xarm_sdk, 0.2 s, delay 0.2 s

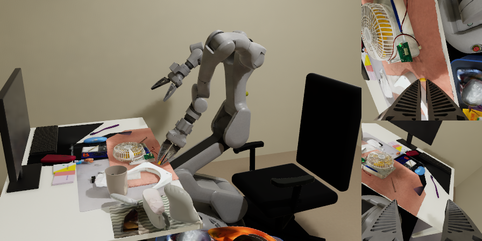R 369 -263 227, 78 2 -63, 31 -88 36, 119. L 516 240 34, 60 1 -80, -76 31 -57, 13. Camera 962 1748 820, -32 -88 -34, -94 34 0
right.set_servo_cartesian([369.5, -262.7, 226.7, 150.4, -43.5, 40.9])
right.set_gripper_position(839)
left.set_servo_cartesian([515.6, 239.6, 34.3, -144.3, 11.3, -104.0])
left.set_gripper_position(94)

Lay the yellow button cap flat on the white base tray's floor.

left.set_servo_cartesian([516.0, 240.8, 36.5, -140.5, -5.4, -97.8])
left.set_gripper_position(76)
